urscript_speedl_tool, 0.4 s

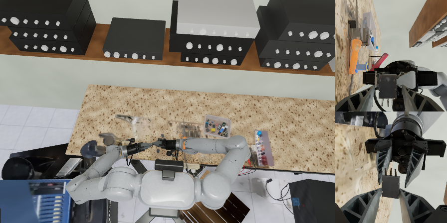R -61 1193 397, -97 19 12, -19 -98 1, 18. L -82 1193 383, 97 0 23, 0 -100 0, 29. Camera 1324, 2 88 47, 100 -2 0

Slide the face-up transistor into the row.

speedl(in_tool([0.001, 0.000, 0.001, 0.00, 0.00, 0.00]), a=5) # right
rq_move(209) # right
speedl(in_tool([-0.001, -0.001, 0.004, -0.01, 0.00, 0.00]), a=5) # left
rq_move(208) # left
